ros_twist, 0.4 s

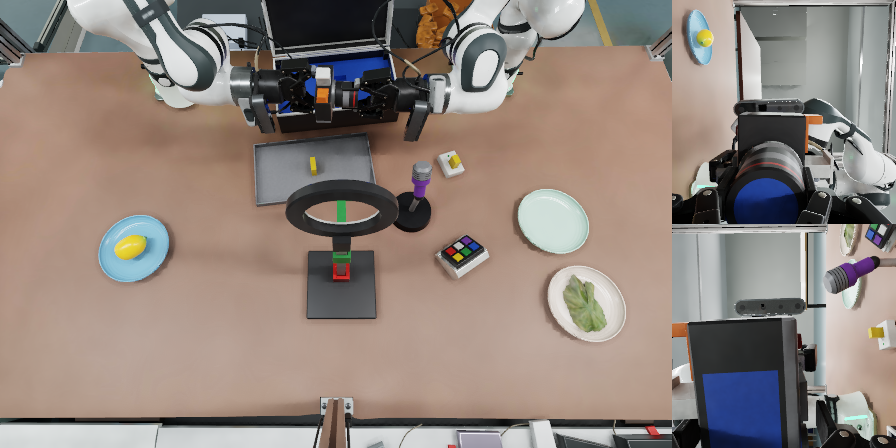R 269 -1 320, 7 100 1, -1 1 -100, 89. L 295 33 327, 1 -100 2, -3 2 100, 57. Camera 820 19 943, -33 -1 -94, 0 100 -1

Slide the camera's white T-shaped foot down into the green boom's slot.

right_twist: {linear: {x: -0.001, y: 0.001, z: -0.001}, angular: {x: 0.00, y: 0.00, z: 0.00}}
right_gripper: {position: 0.032}
left_twist: {linear: {x: -0.003, y: -0.003, z: 0.000}, angular: {x: 0.00, y: 0.00, z: 0.00}}
left_gripper: {position: 0.017}
